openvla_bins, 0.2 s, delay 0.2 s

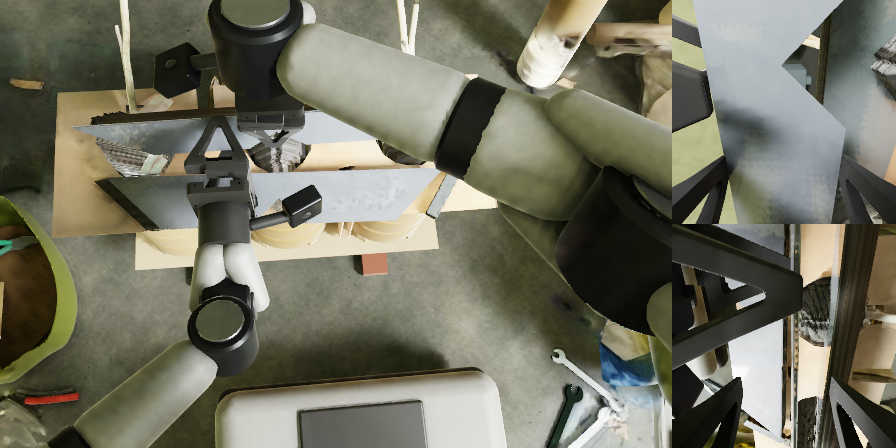R -71 -119 627, -5 39 92, -8 -92 38, 55. L -132 -97 653, -9 -93 37, -4 37 93, 70. Camera 713, 5 -28 -96

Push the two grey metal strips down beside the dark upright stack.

128 123 126 128 128 128 33 128 128 128 128 128 128 83
